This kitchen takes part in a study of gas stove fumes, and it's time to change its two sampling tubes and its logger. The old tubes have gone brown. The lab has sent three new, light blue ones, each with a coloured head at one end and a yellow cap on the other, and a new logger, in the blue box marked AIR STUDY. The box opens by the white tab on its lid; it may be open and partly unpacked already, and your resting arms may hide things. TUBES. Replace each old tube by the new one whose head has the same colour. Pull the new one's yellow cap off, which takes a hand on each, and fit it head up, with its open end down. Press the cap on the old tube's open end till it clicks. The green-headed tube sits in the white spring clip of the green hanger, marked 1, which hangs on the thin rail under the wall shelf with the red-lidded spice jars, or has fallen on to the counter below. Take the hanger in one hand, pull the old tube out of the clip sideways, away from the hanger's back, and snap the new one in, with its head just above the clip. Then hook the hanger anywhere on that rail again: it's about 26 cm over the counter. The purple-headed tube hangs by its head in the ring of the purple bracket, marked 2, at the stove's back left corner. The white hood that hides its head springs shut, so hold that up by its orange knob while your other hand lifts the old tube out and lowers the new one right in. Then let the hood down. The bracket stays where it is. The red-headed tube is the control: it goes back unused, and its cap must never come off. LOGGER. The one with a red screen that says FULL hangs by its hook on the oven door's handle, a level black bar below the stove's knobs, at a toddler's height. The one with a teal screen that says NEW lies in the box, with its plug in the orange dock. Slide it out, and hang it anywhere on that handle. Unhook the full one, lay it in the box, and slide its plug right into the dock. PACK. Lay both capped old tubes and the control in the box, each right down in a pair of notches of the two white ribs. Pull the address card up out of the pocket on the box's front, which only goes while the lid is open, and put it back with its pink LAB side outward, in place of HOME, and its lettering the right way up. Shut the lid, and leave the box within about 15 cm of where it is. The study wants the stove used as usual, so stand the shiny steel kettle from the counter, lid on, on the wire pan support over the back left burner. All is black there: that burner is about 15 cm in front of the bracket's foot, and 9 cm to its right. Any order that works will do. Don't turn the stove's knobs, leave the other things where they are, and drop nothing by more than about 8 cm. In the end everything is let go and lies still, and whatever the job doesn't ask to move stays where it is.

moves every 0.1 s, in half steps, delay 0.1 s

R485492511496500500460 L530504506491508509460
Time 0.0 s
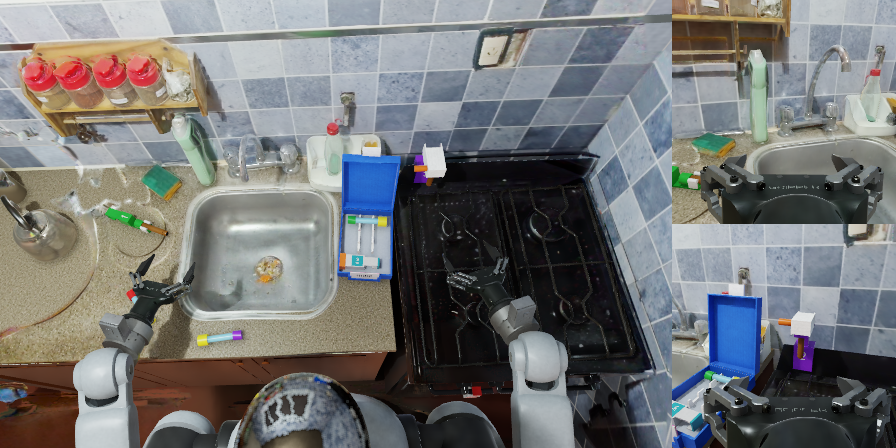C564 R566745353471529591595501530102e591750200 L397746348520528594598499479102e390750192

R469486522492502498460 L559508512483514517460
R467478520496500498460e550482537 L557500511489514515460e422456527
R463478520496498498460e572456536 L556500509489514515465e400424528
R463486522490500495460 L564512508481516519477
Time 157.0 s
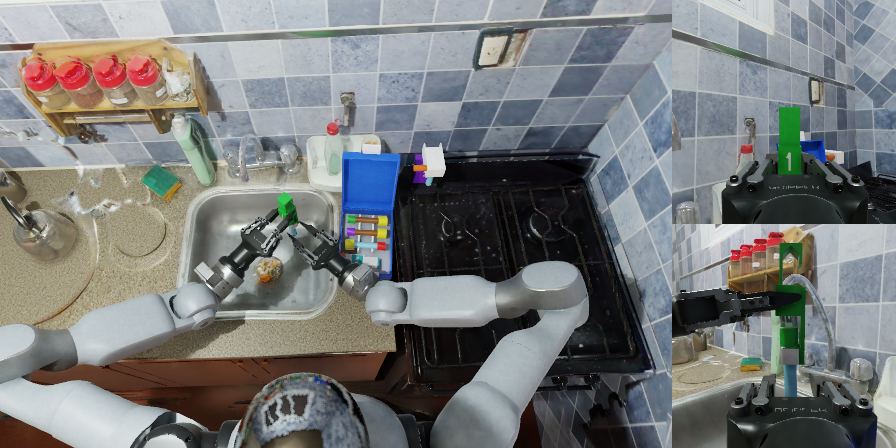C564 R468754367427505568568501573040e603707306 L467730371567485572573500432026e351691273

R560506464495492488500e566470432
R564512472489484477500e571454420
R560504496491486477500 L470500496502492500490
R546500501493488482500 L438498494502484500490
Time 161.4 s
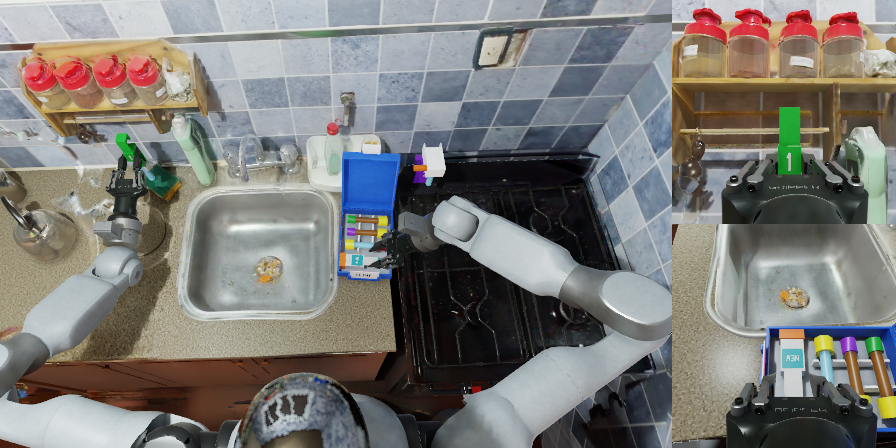C564 R513775355443582505508499600040e615680293 L364728416497484599600500503026e349691265

L486498533
L484498527
L489498521
L491498517
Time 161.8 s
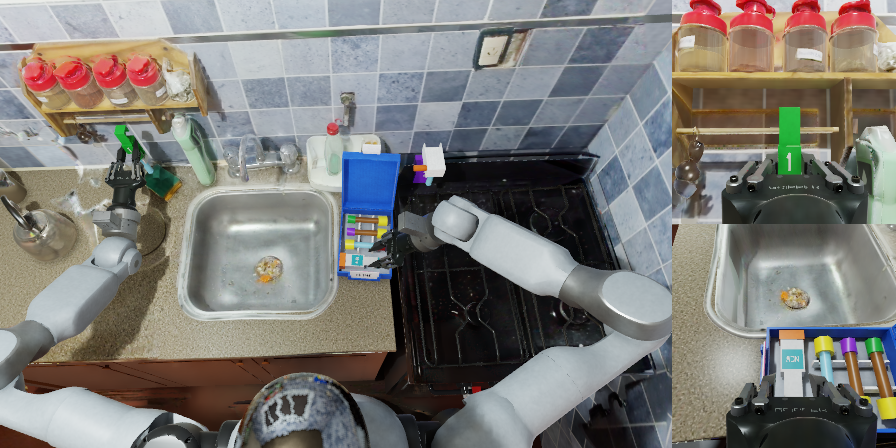C564 R513775355443582505508499600040e615680293 L362728420497484599600500503026e350690269

L493498516
L493498516
L493498516
L495500514
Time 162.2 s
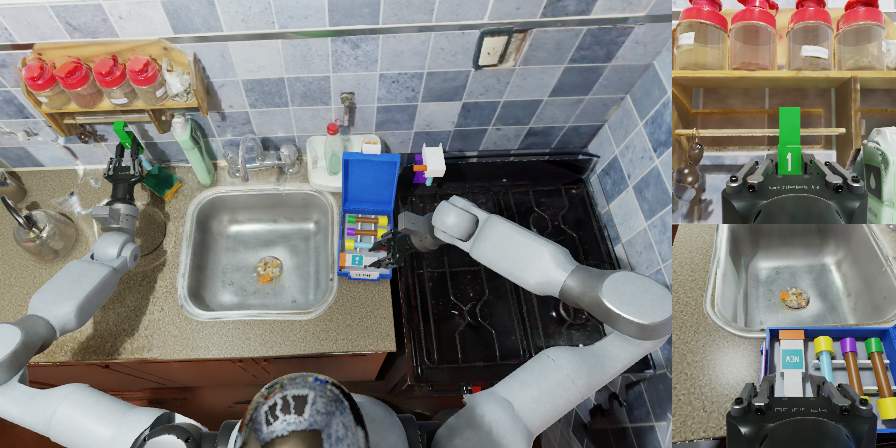C564 R513775355443582505508499600040e615680293 L361728423497484599600500503026e351691271

Re496490504 L496500508
Re496490504 L498500504
hold
hold
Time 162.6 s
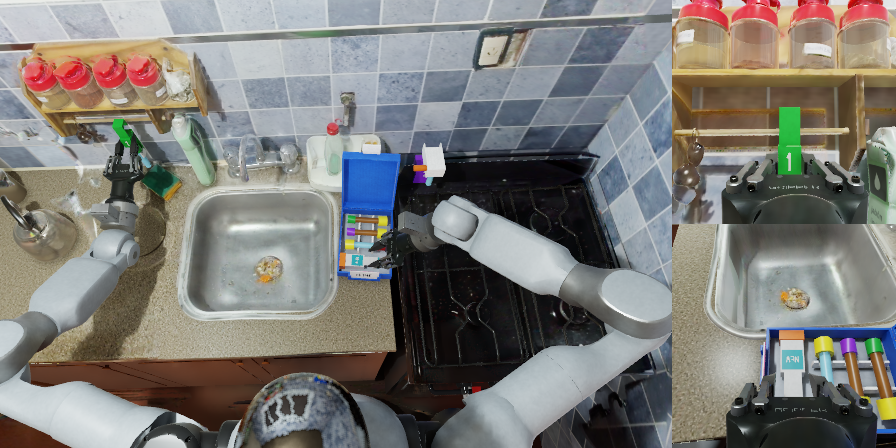C564 R513775355443582505508499600040e615679293 L360728424497484599600501504026e351691273

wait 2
R496504500 L500500506
R492506502 L499500512
R492510502 L499498516
R492510500 L499498516
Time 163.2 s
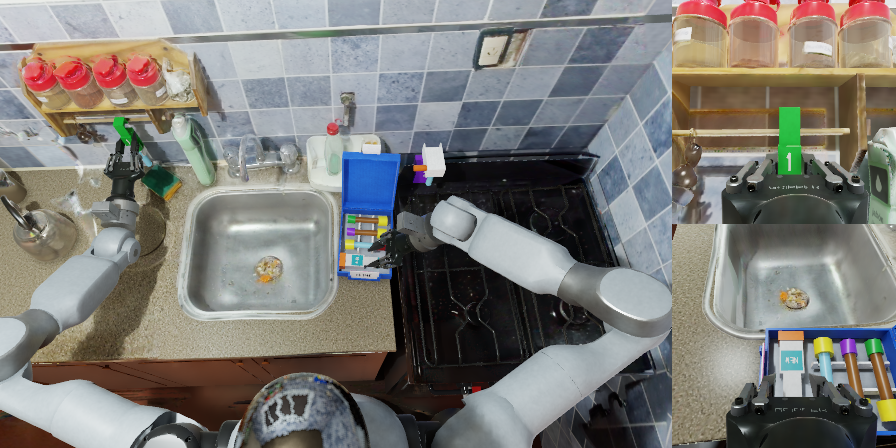C564 R512776355443582506508499600040e614679294 L360728427497484599600500504026e352691275

R492510500 L499498514
R490510499 L499500514
R490510501 L497500516
R490510501 L497500516
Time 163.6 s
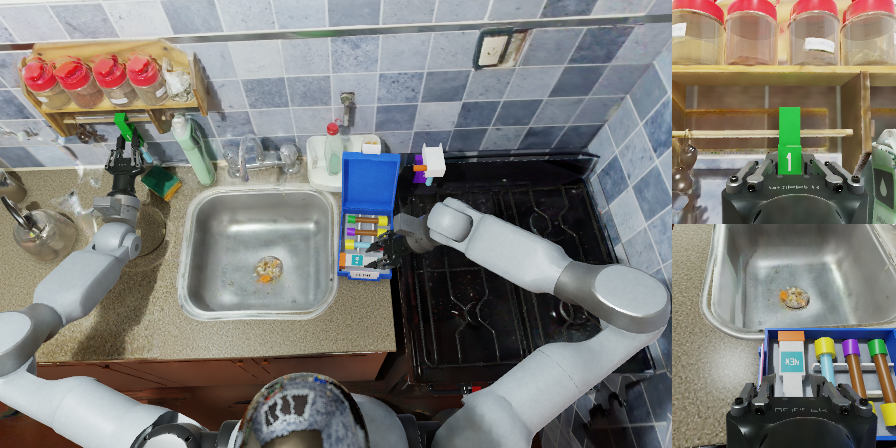C564 R510778356443582505508499600040e613680296 L360728429497484599600500503026e353691277

R490510501 L497498514
R490510499 L497500514
R490508499 L497500514
R490508501 L498502508
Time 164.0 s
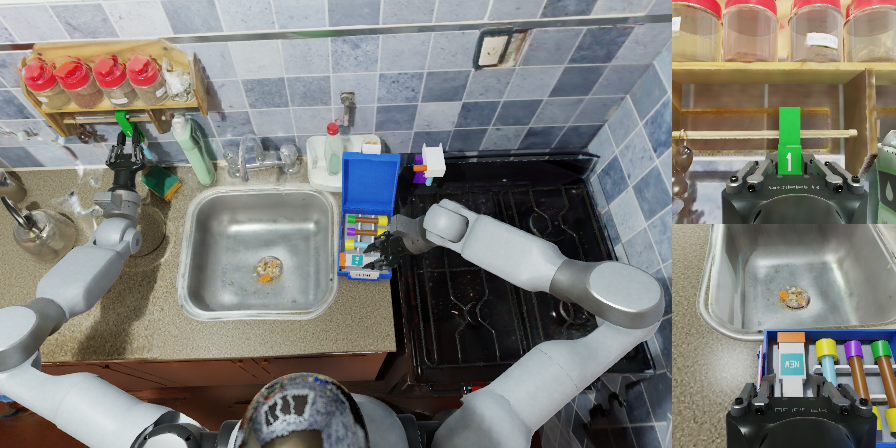C564 R509780356443582505508499600040e612680297 L360728432497484599600500503026e354691279

R490510501 L498502502
R490512501 L500504500
R490512499 L500504500
R490512499 L500506500
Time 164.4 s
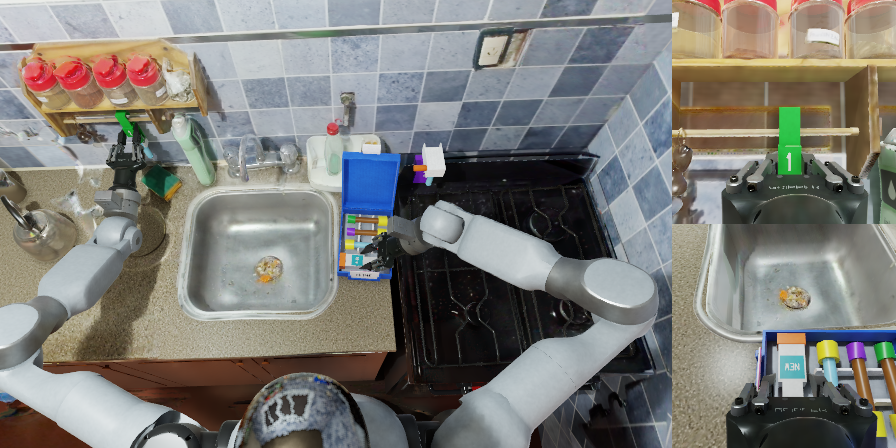C564 R507782356443582505508499600040e611681299 L360729433497484599600501504026e354692280

R490512499 L500504500
R492508500 L500502500
R494504500 L498506500
L500512498
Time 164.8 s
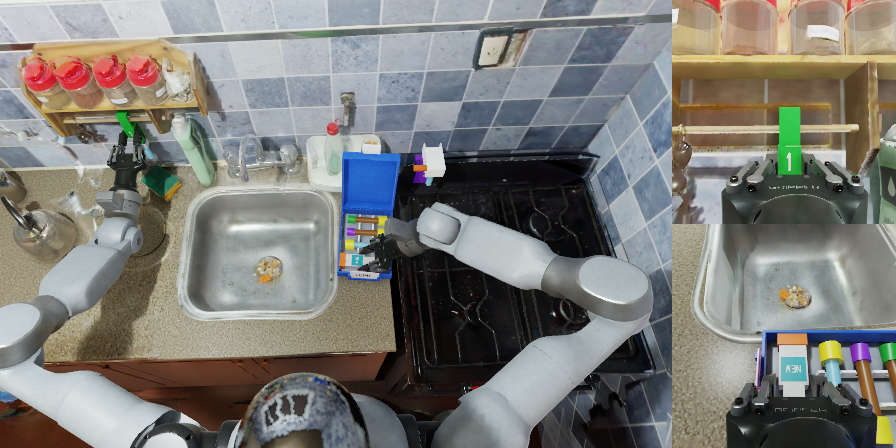C564 R506784356443582505508499600040e610682300 L360730432497484599600501504026e355692281

L500510498
L500510500
L498512500
L500510500
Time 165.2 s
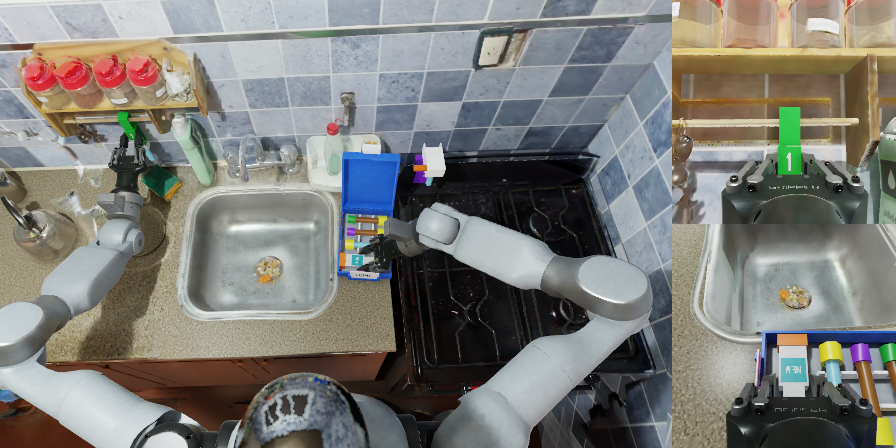C564 R506784356443582505508499600040e610682300 L360732432497484599600500504026e355693281

L498508500
L498510500
L500510500
L500508498
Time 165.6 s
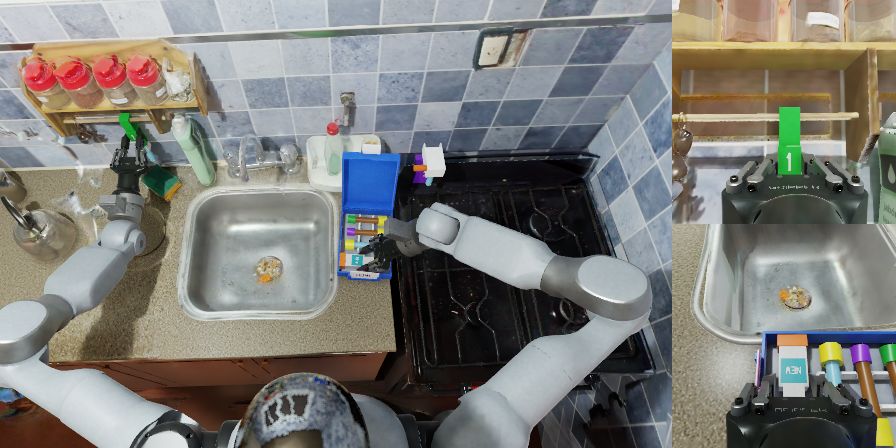C564 R506784356443582505508499600040e610682300 L360733433497483598600500504026e355693282

L500508498
L500508498
L500508498
L500508498
L498506498
L500500500
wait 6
R500500500500500500460 L500502500500500500527
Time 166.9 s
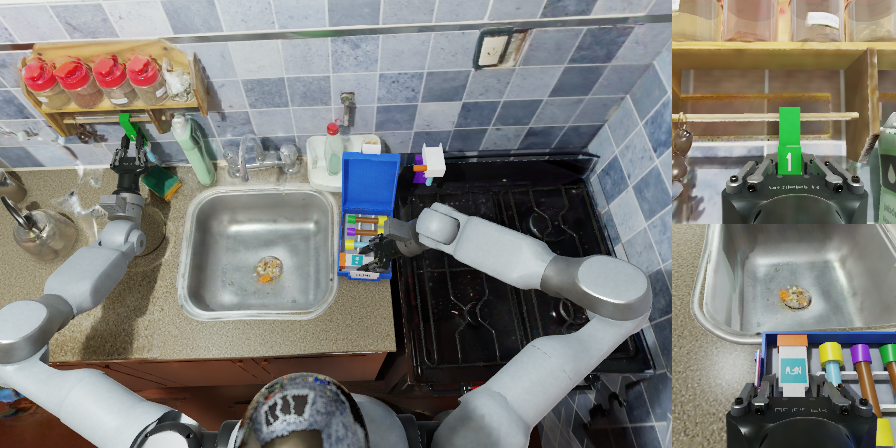C564 R506784356443582505508499600040e610682300 L360733433496483599600500504026e355693282

R500500500500500500460 L500502500500500500527
R500500500500500500467 L498498500502500500524
R500500500500500500466 L500496500502500500507
R500500500500500500466 L500496500
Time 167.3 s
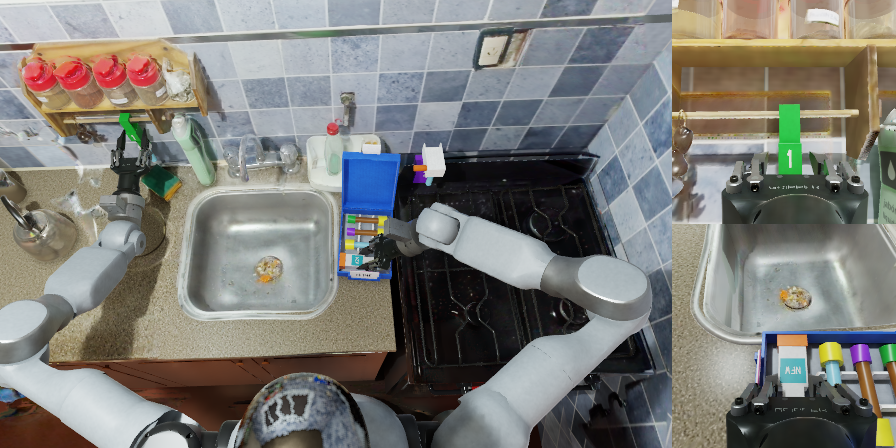C564 R506784356443582505508499600034e610682300 L360734433497484599600501504052e355693281

L500496500
L500496500
L500496500
R506500500 L500502472
R510500499 L500506442
R514500499 L500516426498498498500
R512500499 L507512450
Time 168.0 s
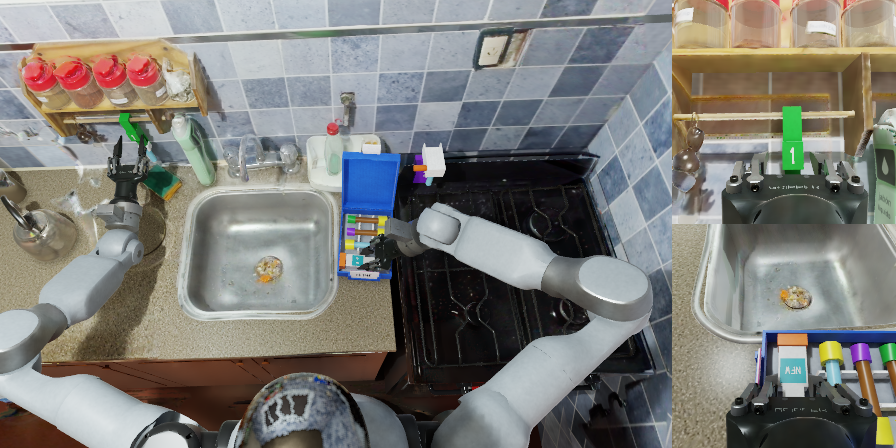C564 R507784356443582505508499600034e610682299 L359735422495484599600501505052e352692274

R514500499 L499502454494492496500
R516500499 L479494443492482494500
R518498499 L480496437490482493500
R514470499 L487498445490484493500
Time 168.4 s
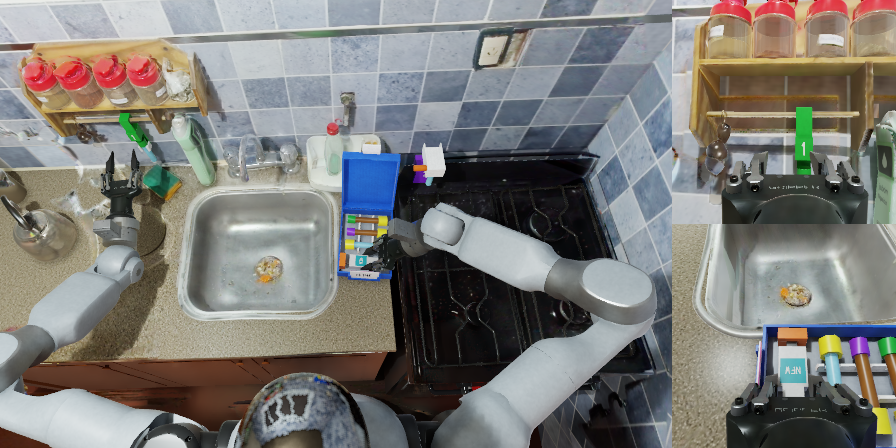C564 R509784356443582505508499600034e612681298 L355735413485488598599499515052e349691265

R510440499 L481492451491480491500
R504422500 L479492453491480491500
R502448500 L492492471494490496500
R527468490506496496490 L488490471494488496500
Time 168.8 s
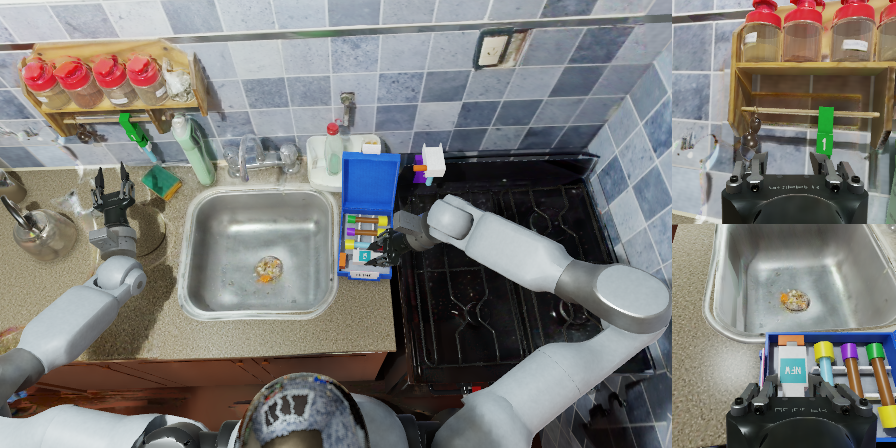C564 R510772356443582506508499600034e614678293 L350734404472495596596496528052e346691254

R554476473507492490490 L474490460490480493500
R562470472509492491490 L475486454490478493500
R562480472508490492490 L479486455490478493500
R566490468508490492490 L477488455491480491500
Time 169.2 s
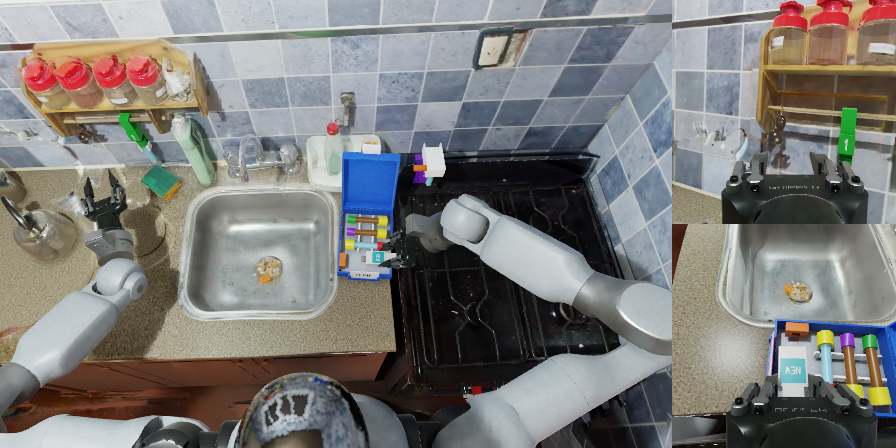C564 R522768351448585507501492600034e619677284 L343732395457504590590495543052e346692248

R568494468509492491490e534522432 L477488455491480491500
R541494478506494494490e523520455 L486490471494486496500
R539492480506494496490 L488490473494488496500
R556494473508490492490 L476492460490482493500
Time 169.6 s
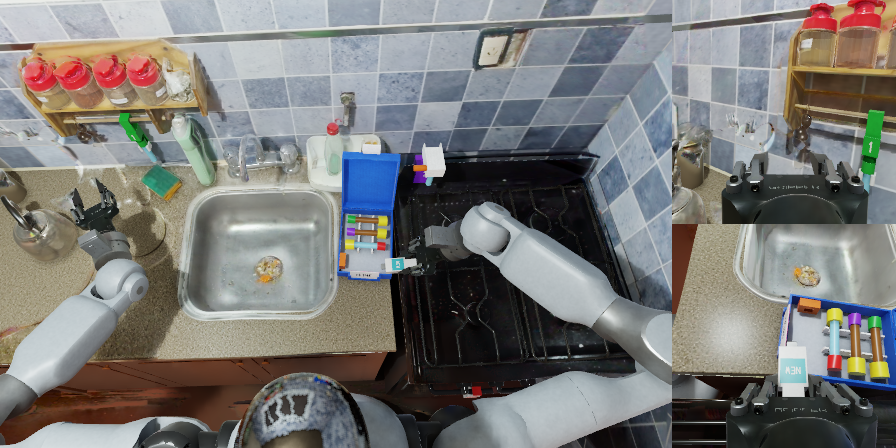C564 R533767346453588509494487599034e624679273 L339731388446511584584494554052e345693243

R566492470509492491490 L473488454490478493500
R539494478504494494490 L488490473494488496500
R539494478506494496490 L486492473494488496500
R556496473508492492490 L472492458492480496500
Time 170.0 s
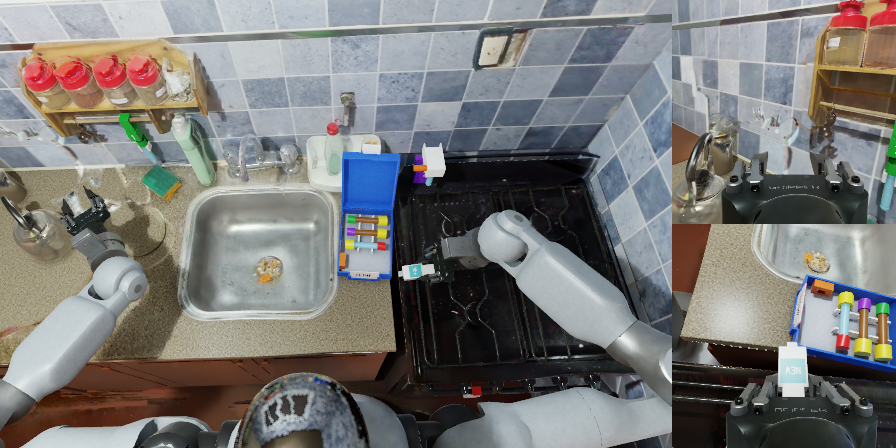C564 R544766342457590511487482598034e628683262 L333730380437518575576495565052e345694241

R564494468508492492490 L473486456492478494500
R537494480506494494490 L484492473494488496500
R539494480506494494490 L475496480494488496500
R556494473508490492490 L458506473490480493500
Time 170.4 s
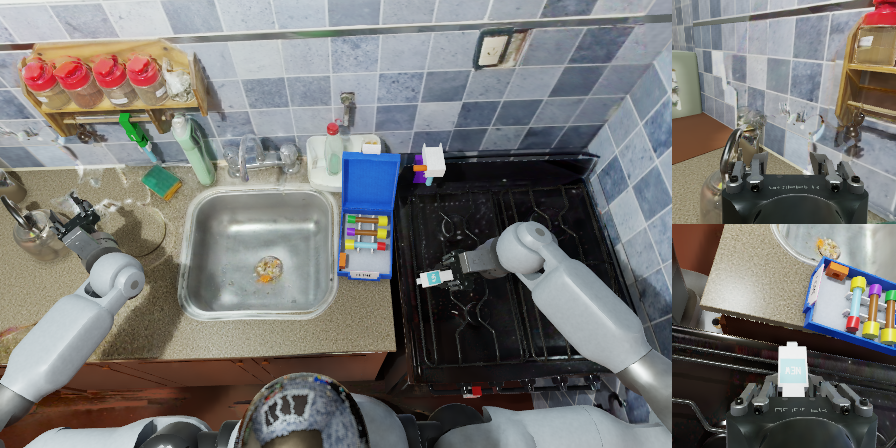C564 R555766337462592513481479596034e630690251 L328729373429524566567496574052e345694240

R564492472510492493490 L450500473490478495500
R539492482506496496490 L467498484494486498500
R537492482506494496490 L458510493494486496500
R553494477508492492490 L442522498492484496500
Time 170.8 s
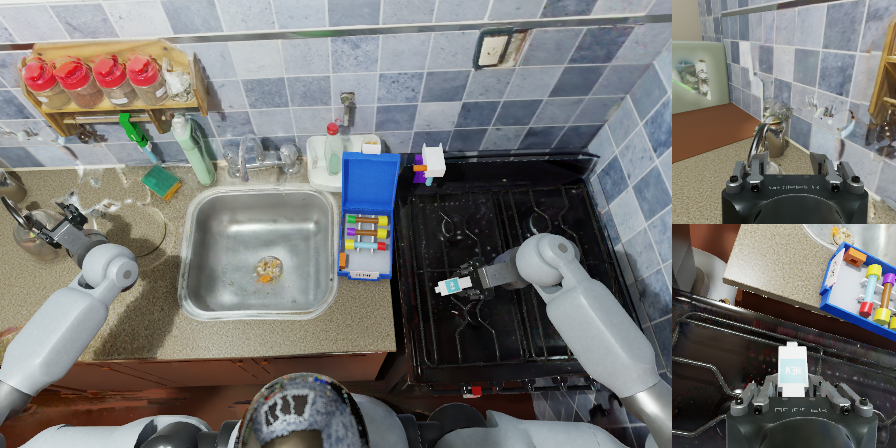C564 R566765332466593515474475593034e630697240 L320731369423531555558498582052e345693243

R564494472511492491490 L426522500492482496500
R539494482506494494490e495508456 L448518499494486498500
R539494480506494494490e493500453 L476510499496494500500
R556498467509492491490 L494506498
